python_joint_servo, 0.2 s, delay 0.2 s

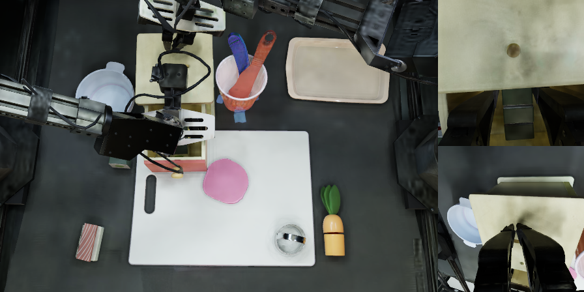R joints -24 38 -34 8 70 65, 201 87 128, -2 31 -95, 0 -95 -31, 0. L joints -2 20 16 -151 -60 71, 71 78 36, 42 1 -91, 1 -100 -1, 43. Camera -192 -12 826, 27 1 -96, 1 -100 0
right.servo_j([-0.418, 0.655, -0.601, 0.141, 1.227, 1.142])
right.gripper.move(0.000)
left.servo_j([-0.039, 0.343, 0.276, -2.637, -1.054, 1.235])
left.gripper.move(0.043)

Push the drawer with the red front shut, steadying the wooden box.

right.servo_j([-0.419, 0.652, -0.547, 0.143, 1.185, 1.134])
left.servo_j([-0.045, 0.328, 0.273, -2.642, -1.066, 1.240])
left.gripper.move(0.042)
